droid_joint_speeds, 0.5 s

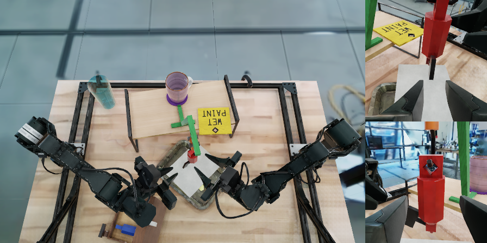R joints 34 99 49 45 72 4, -69 -48 247, 64 77 -1, 77 -64 0, 51. L joints -35 99 70 -24 -61 -57, -95 48 224, 58 -73 -37, -74 -66 14, 21. Camera -312 4 1072, 43 1 -91, 1 -100 -1

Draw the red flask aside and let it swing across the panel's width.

[-0.08, 0.03, 0.03, 0.01, -0.08, -0.01, 0.35, 0.00, 0.00, 0.00, 0.00, 0.00, 0.00, 0.73]
